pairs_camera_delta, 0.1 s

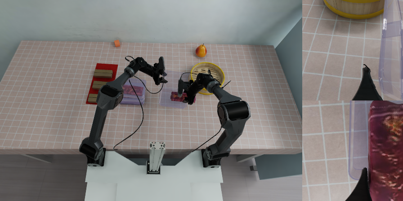R 199 -21 1056, -26 37 89, 11 -91 41, 54. L 84 -138 1102, 72 28 64, 6 89 -45, 47. Camera 999, 1 -46 -89

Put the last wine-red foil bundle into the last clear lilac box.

R: position x=-49 y=-9 z=+11 rotation rx=+0.0 ry=+1.2 rz=+2.2 grip=-13 | L: position x=+1 y=-2 z=-2 rotation rx=-0.4 ry=-0.3 rz=-0.9 grip=-1
